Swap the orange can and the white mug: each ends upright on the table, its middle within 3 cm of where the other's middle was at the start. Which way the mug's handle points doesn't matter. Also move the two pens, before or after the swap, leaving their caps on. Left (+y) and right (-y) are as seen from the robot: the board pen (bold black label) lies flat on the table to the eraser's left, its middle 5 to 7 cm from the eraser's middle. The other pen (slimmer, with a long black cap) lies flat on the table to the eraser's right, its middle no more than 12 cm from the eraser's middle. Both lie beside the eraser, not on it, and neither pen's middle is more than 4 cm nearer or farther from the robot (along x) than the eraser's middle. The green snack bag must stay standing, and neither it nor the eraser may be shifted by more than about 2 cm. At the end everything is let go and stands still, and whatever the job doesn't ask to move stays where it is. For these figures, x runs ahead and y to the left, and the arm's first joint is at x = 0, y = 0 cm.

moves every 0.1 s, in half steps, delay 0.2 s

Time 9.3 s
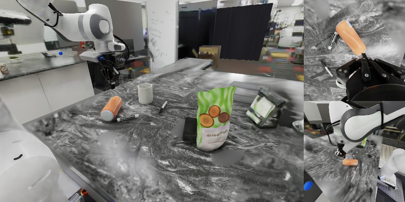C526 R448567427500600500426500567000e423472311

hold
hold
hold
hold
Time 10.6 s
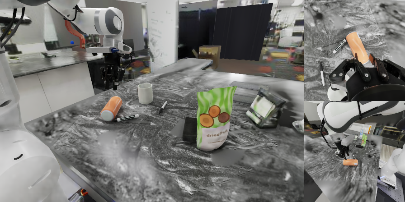C526 R447567419485589458409504541057e437480333

R505496512437454529526
R505494513436456525517
R505494513436456521509
R504496518454470517500
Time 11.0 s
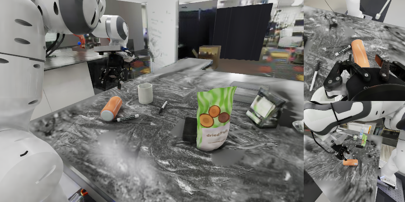C526 R448567416489573432402505522087e443491350

R502500522473482515500
R504496520487492513500
R509486513493496513500
R511480507497498510500
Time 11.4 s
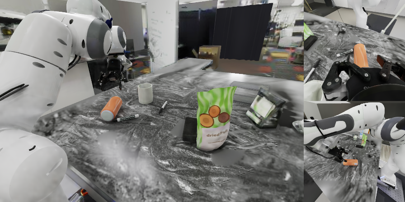C526 R447569418496558419400504509087e444503363

R507482505497498510500
R505490506499498508500
R503498506
R500502504
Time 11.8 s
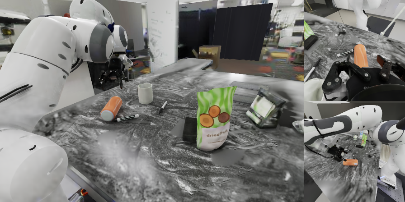C526 R448566418494557418400501508087e445506365

hold
hold
hold
hold
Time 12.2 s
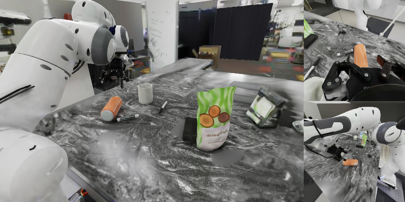C526 R448567419493557418400499508087e445507366

hold
hold
hold
hold
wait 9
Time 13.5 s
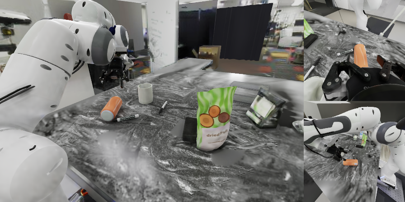C526 R448566419493557418400499508087e445507366

hold
hold
hold
R500526500
R498548500
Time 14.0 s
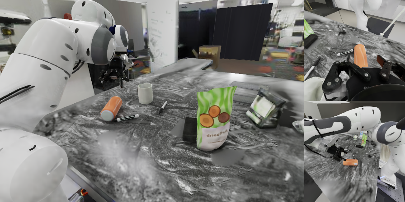C526 R448566418494557418400500507087e445507366

R498578500502498500500
R498598502
R498596502
R500586504
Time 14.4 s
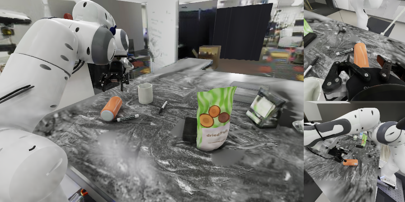C526 R448573418494556418400499507087e446507366

R503570508
R503558510
R503546512
R503540514
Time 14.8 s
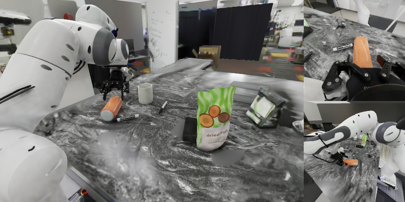C526 R447583416495556417400499506087e446507366

R503534514
R506532515
R506526515
R504524516
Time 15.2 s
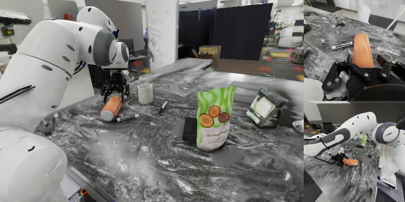C526 R447586416495556417400499506087e446508366

R504522516
R504520516
R504520516502502498460
R504522516502502498460
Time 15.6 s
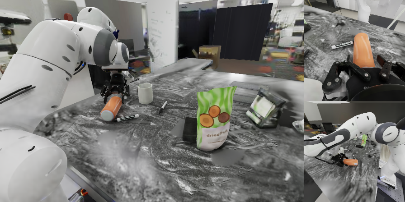C526 R448586416495556417400499506086e447508366

R503518514502502498460
R501514512502500498460
R499506510502500498460
R499506510502500498460
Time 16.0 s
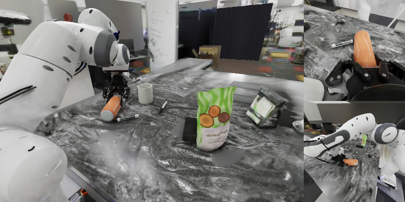C526 R448588417494557418400499507066e447509367

R499486510502500500460
R499464508
R498434504
R500406498
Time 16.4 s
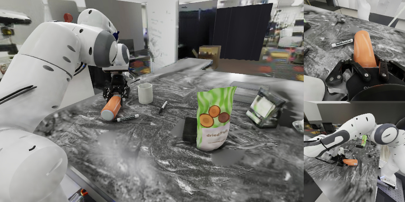C526 R448588419495558419400500507066e446509367

R499412490
R498428484
R498446478494498503490
R497458476492498503490
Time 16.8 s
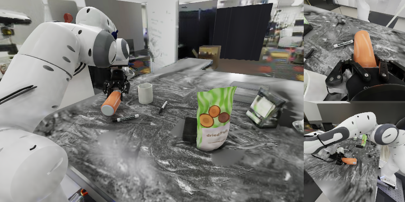C526 R448581421495560420400501507066e445509367

R496468478494498503490
R497478486
R497488490
R497496494
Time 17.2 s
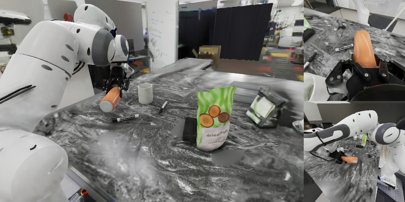C526 R448577419495557418400502507066e445508366

R497502494
R499504494
R500504496
R502504498
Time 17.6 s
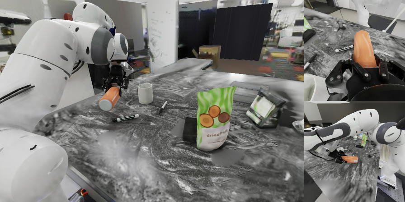C526 R448576418495557418400500506066e445507366

hold
hold
hold
hold
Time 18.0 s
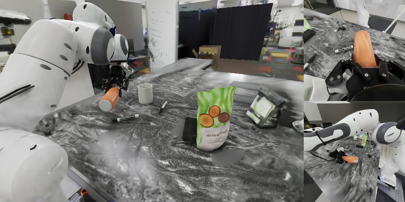C526 R448576418495557418400500506066e445507366

hold
R500504502
R500504502
R500504502
R500498504520502500490
R500492504538504498490
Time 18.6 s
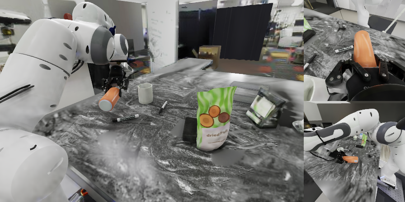C526 R448576418495557418400500506066e445505364

R500480500552506496490
R501466490558504494490
R498462482559504492490
R496468478559502492490
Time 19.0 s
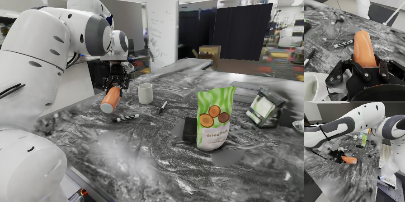C526 R449576422492574433400499510066e444496356

R492476479559502490490
R492482481559502490490
R494484485561502489490
R495484487561502489490
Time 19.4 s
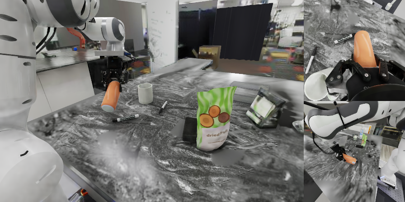C526 R449572423494591459401499512066e438481336

R497482490561504487490
R497480492561504487490
R498478496563502487490
R498476500563502487490
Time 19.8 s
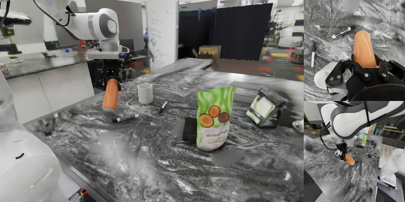C526 R448570423497599489401498516066e427473316

R498474502563502485490
R496474504563502485490
R493472507561502483490
R489472509561502485490
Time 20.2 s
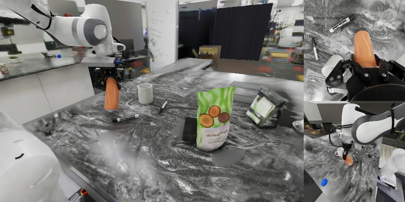C526 R449567424502598521402498519066e416472299

R487468513557500486490
R486466518555498486490
R484480522537496490490
R483496526521496494490
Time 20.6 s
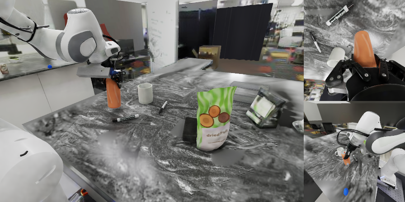C526 R450565425510587548402499522066e411474287

R481510528510494495490
R483516532506494497490
R479516532504492500490
R478516535502492500490
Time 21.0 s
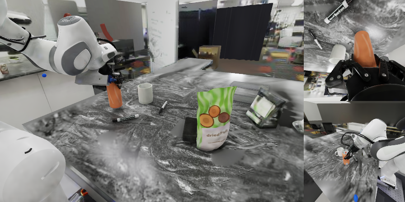C526 R451566424513582555403500523066e410475284

R478512535502492500490
R478508537502492500490
R478502537502492500490
R478498535502492500490
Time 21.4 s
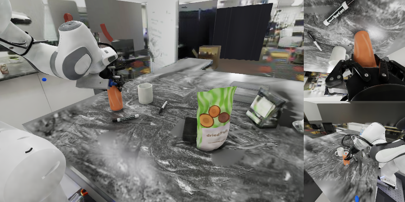C526 R451569424513582555403500524066e411475285

R478498535502492500490
R477498533502492500490
R477498533502492500490
R477498533502492500490
R479498530500494500490
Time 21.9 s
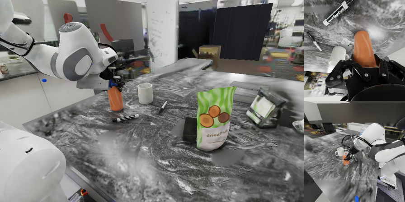C526 R450569424513582555403500523066e412474286

R485498526
R492498519
R497498510
R500498504
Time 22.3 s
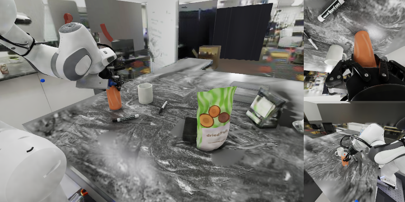C526 R448569428511582556402500520066e413474288

R504498498
R505498493
R505498493
R505498493
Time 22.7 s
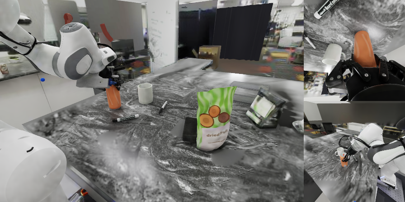C526 R447569429511582556402499520066e413473290

R505498493
R503498494
R501498494
R499498494
R499498494
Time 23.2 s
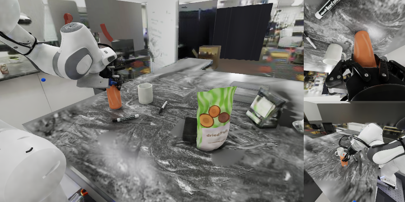C526 R448569429512582556402500521066e413473290

R499498494
R499498494
R499500494
R499500494
R500502496
hold
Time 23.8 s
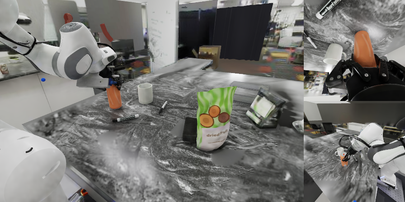C526 R448569428512582556402500521066e413474289

hold
hold
hold
R498498502500500500521
R500496502500500500521
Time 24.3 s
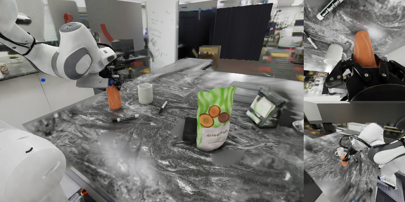C526 R448569428512582556402500520066e412474289

R500470502500500500521
R500444502500500502515
R496410484490510505507
R492386467483522508500
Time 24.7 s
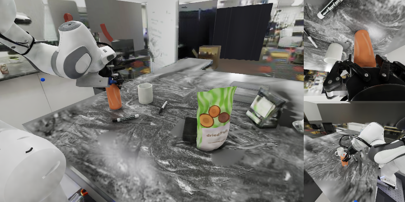C526 R448566428512582556402501520087e410475286

R484418427469540511500
R475458396459552514500
R479512376452562519500
R488546371450566523500
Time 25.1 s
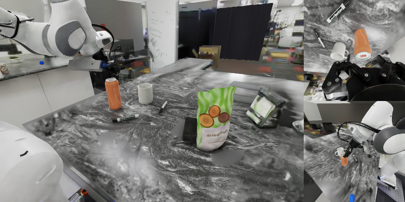C526 R446553420515589543406499534087e403478279

R522566387451566531500
R550574404454566535500
R584572443456566543460
R604570477459566547460
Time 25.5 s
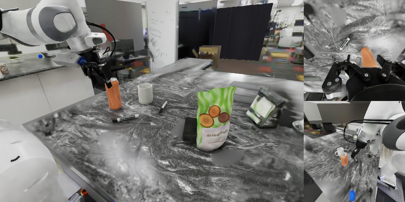C526 R449561397512599512425501566086e397480280

R616568512464566554460
R623570537466566560466
R599576546472558557475
R576582548476550555484
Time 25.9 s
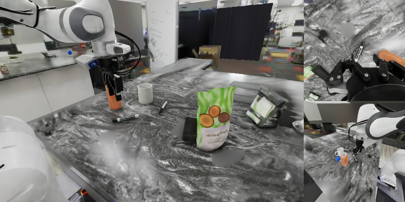C526 R464568392495600496448501585057e405476293

R539564544484532540493
R510540537491518525500
R491516531496508515500
R484500524497504508500
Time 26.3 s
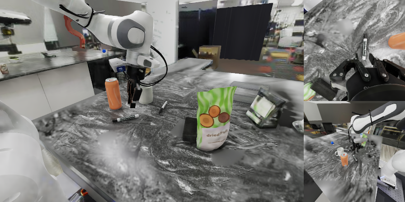C526 R475578395474596491466500594041e423472308

R484496520499502506500
R484500518499502506500
R486504516501500506500
R487508513501500506500
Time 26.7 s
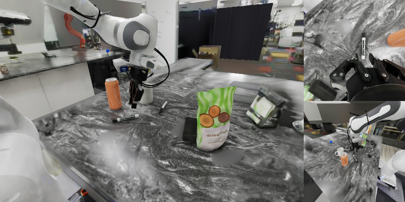C526 R474577396473596490468501595041e427472310

R493508511
R499506506
R500502504
hold
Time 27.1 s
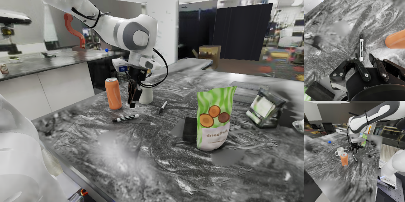C526 R473578398471595490467500595041e428472311

hold
R502498498
R502498496
R502498496
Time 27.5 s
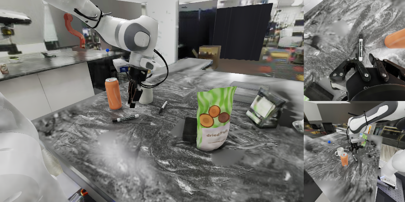C526 R473578398470595490468500595041e428472311

R502498496
R502498496
R500498496
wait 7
R500504498
R500504498
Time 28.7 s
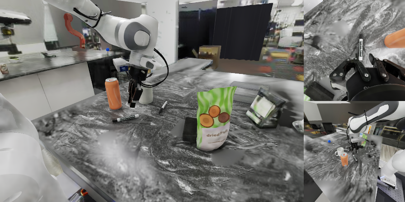C526 R473578398470595490468500595041e428472311

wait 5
R500520502
R498542504500496500500
R499564506
R501580510
R505576512
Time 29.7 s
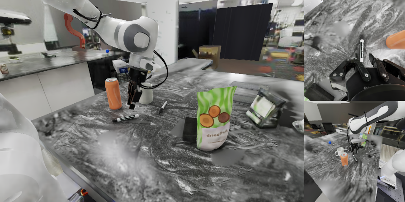C526 R472581397470595489467501595041e429472312

R507566511
R509548511
R509536513
R509524513
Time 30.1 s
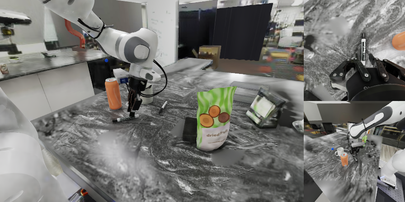C526 R471590397469595489467500595041e431473314

R509518513502496496500
R509514511502496496500
R509512511
R509514509502496498460
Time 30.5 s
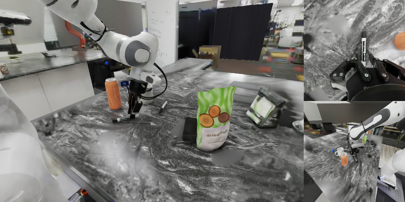C526 R471591397469595489467500595041e432473314

R509514509502496498460
R509512507502496498461
R507510505500498498470
R504506504500498498479
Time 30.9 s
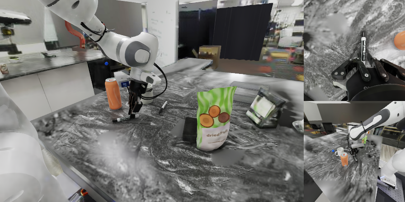C526 R472592398470595490466499594021e433473315

R502504502500498498485
R502480502500498498485
R502458502500500498485
R502430502
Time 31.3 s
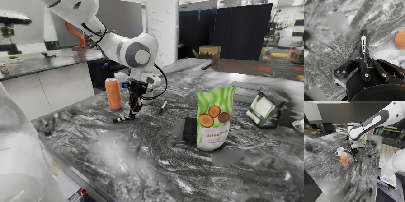C526 R472593398471595490466500594015e433473315

R500406498
R495416492
R495436488
R494460485496502502490
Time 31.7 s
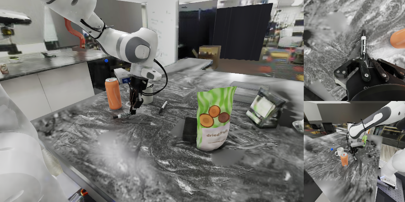C526 R473586400472596491464499593015e431473314

R494474485494504505490
R497482488496504504490
R497488494
R498492498
